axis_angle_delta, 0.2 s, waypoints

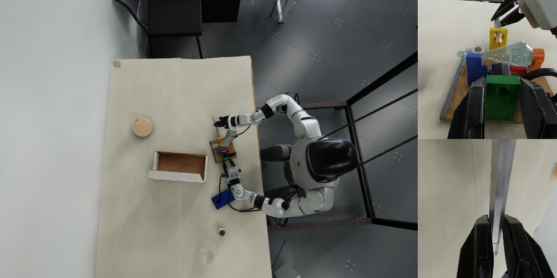R 345 -266 39, 77 -13 -62, 64 9 77, 10. L 314 -85 38, 18 -98 -10, -98 -18 1, 24. Camera 417 89 1143, -2 -25 -97, -100 10 0

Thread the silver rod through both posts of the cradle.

right position: -0.1 1.0 -0.1; rotation: -0.50 -0.29 0.82 0.7; gripper: 0.0
left position: 0.0 0.0 0.0; rotation: 0.88 0.10 -0.47 0.1; gripper: 1.2
